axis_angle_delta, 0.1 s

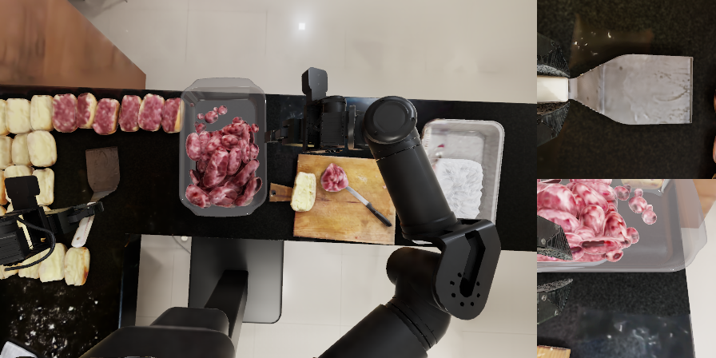R 484 -188 144, 8 43 -90, 5 -90 -43, 23. L 271 361 76, 24 4 -97, 17 -99 0, 28. Camera 336 -182 803, 5 1 -100, 4 -100 0

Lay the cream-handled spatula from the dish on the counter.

right position: 0.0 0.0 0.0; gripper: 2.4
left position: 0.1 -0.1 -0.4; rotation: 0.12 -0.77 0.63 0.1; gripper: 0.0
